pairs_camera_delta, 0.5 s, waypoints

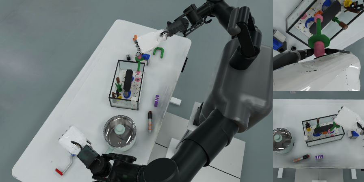R 14 -183 992, -40 47 78, -71 38 -59, 19, tips -30 103 191, -31 158 203, -32 117 142, -51 122 141, -69 129 139. L -240 185 821, -10 9 99, -76 -65 -1, 45, tips 11 91 200, 12 166 210, 20 115 147, 38 118 146, 56 125 146. Camera 1002, 0 -51 -86

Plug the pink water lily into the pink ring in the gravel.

R: position x=-6 y=+7 z=+5 rotation rx=+20.0 ry=-1.5 rz=-7.2 grip=-19 index index_x=+0 index_y=+0 index_z=+0 | L: position x=+0 y=+0 z=+0 rotation rx=+0.0 ry=+0.1 rz=+0.0 grip=+3 index index_x=+0 index_y=-1 index_z=+0
